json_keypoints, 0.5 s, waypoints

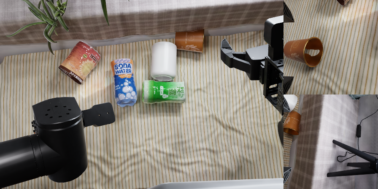R 476 -228 238, 80 12 -59, 16 -99 1, 94. L 322 255 90, 13 26 -95, -97 -14 -18, 94. Camera 138 44 1011, 27 -3 -96, -10 -100 0
{"right": {"points": [380.2, -242.6, 309.0, 467.1, -171.6, 237.8, 485.2, -284.5, 239.1]}, "left": {"points": [306.2, 223.2, 204.5, 266.8, 246.6, 79.8, 378.1, 263.2, 100.1]}}

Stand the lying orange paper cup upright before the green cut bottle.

{"left": {"points": [311.1, 219.3, 195.6, 267.7, 254.1, 74.9, 380.7, 261.8, 90.7]}}
